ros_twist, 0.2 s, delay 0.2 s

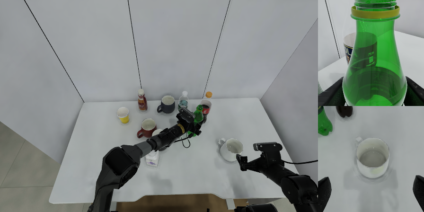R 185 -296 197, 69 4 -72, 5 -100 -1, 98. L 409 -121 150, 62 -73 -28, -76 -65 -1, 62. Camera -63 68 844, 63 0 -78, -2 -100 -2

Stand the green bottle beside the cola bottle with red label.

right_twist: {linear: {x: 0.000, y: 0.000, z: 0.000}, angular: {x: 0.00, y: 0.00, z: 0.00}}
right_gripper: {position: 0.100}
left_twist: {linear: {x: 0.003, y: 0.004, z: -0.015}, angular: {x: 0.00, y: -0.02, z: -0.01}}
left_gripper: {position: 0.050}
